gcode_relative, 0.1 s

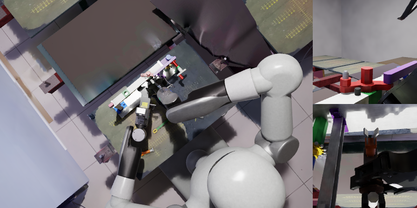R 481 -41 176, 56 -5 -82, 8 100 -1, 12. L 509 -42 140, 65 -76 3, -76 -65 3, 49. Camera 329 67 1302, 6 -5 -100, -63 -77 0

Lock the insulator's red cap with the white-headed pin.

T1 G91 G1 X1.5 Y0.2 Z1.0 A0.2 B-0.1 C0.0 S0.0
T2 G91 G1 X0.0 Y-0.4 Z0.1 A0.0 B0.0 C0.0 S48.9
